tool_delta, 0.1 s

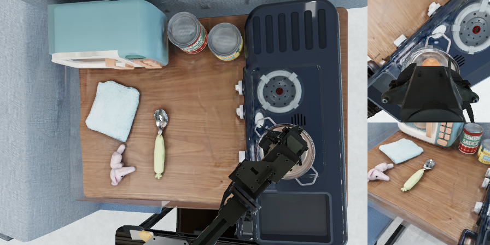R 4 664 -58, -2 100 -3, 61 3 79, 42. Camera 750, -26 97 -1, 97 26 0

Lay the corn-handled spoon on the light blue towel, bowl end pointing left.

R513496465495500502501
